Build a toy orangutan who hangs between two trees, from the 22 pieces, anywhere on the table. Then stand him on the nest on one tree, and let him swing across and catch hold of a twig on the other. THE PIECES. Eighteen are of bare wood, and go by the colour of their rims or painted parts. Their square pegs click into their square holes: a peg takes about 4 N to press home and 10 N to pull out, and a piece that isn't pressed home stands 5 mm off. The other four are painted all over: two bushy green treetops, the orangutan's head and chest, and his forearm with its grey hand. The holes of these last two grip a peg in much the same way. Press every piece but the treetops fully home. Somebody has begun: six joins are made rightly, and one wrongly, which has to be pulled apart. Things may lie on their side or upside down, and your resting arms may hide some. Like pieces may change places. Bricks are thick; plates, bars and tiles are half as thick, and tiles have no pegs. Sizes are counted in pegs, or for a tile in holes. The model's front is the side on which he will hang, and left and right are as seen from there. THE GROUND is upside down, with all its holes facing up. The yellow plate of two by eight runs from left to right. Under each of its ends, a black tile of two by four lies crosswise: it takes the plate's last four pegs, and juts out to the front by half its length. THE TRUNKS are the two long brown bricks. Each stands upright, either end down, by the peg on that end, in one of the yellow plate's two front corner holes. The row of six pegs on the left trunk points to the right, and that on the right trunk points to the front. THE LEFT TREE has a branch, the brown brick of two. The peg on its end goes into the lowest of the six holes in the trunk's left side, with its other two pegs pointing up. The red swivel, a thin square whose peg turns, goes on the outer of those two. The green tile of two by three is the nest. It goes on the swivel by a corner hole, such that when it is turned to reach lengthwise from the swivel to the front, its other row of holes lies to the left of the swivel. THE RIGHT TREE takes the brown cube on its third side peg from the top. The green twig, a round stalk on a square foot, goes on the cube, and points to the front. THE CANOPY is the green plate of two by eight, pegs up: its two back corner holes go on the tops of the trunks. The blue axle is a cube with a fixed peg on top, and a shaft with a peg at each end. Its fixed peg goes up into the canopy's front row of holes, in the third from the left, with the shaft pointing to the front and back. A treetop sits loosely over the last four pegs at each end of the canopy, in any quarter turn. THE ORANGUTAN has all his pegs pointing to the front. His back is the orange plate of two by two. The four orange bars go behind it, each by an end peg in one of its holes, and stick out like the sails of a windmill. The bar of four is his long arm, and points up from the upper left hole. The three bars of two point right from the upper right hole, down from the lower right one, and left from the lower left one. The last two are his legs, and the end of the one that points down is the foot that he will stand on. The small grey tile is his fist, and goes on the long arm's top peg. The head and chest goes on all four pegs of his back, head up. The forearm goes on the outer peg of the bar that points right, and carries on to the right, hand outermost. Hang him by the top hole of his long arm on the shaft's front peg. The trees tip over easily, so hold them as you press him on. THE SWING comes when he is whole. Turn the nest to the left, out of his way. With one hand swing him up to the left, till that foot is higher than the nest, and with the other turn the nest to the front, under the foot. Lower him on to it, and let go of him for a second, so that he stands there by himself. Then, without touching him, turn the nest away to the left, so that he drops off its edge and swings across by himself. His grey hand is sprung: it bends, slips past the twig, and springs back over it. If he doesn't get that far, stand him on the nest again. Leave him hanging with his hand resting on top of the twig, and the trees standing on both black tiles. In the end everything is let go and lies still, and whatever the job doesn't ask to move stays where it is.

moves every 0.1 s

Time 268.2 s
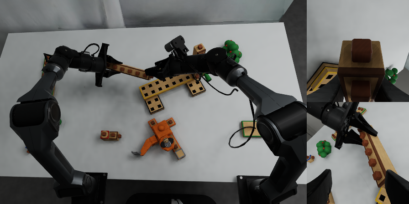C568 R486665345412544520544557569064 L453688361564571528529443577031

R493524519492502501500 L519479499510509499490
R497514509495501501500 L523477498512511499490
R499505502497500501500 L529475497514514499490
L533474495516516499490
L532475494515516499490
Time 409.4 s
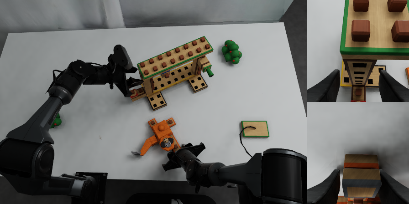C568 R507715281477587544412500453044 L475670339565570528540500408046

R498498501
hold
hold
hold
hold
R501500501500500500460
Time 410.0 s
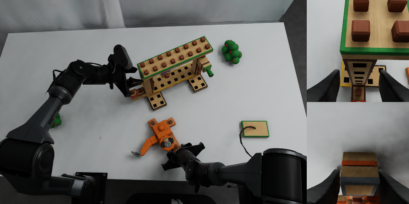C568 R507715282477587544411500454038 L475670339565570528540500408046

R501500501500500500460
R501500500500500500470
R500500500500500500470
R500500500500500500470
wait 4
R501489501 L500500499
R502478501500501500490 L500501499
R505466501498506505490 L500501500
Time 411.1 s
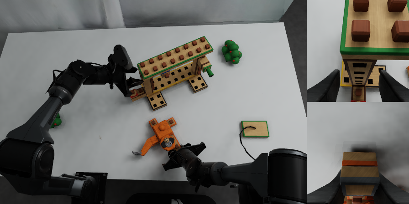C568 R508712281477587543411499454031 L475670339565570528540500408046

R507459502497512510490 L499501500
R510462504496516514490 L500500499
R513470504495517515490 L500500499
R516477503494517515490
R516480502493518515490
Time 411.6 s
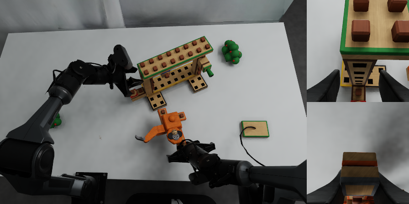C568 R512698283471585544405480476031 L475670339565570528540500408046

R513482501493518515490
R510484501492518516490
R505487502492519515490
R501489503491519515490
R497489504491519515490
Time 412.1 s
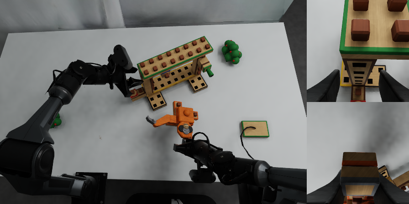C568 R516694284467584544408461505031 L475671339565570528540500408046

R495489505490519515490
R494488506490519515490
R492486506491518516490
R490483507492518516490
R489483508492518517490
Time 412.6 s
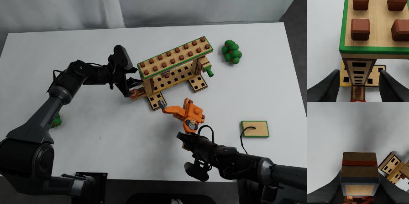C568 R517692287466583543421449535031 L475671339565571528540500408046

R489482508492518517490
R490482508491518517490
R490482508491518517490
R490481509492518518490
R489480509492518518490
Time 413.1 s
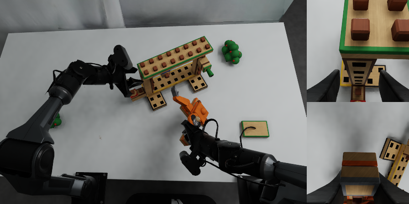C568 R516688290463582543445443561031 L475671339565570528540500408046

R489480510493517518490
R489479510493517518490
R490479510493517518490
R490478511492517518490
R491477511492517519490
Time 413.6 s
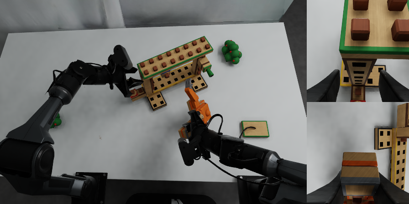C568 R515684294459580545476443579031 L475671339565570528540500408046

R491477511493517519490
R491476511493517519490
R491475512494517519490
R491475513494517520490
R491474513493517520490
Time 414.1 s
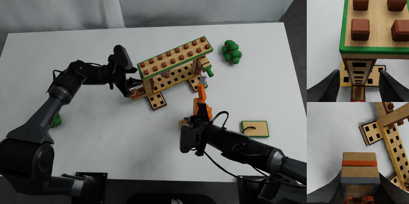C568 R515679298456576547510451587031 L475671339565570528540500408046

R492474513494516520490
R492473513494516520490
R493473514494516521490
R493472514494516521490
R494471514494516521490
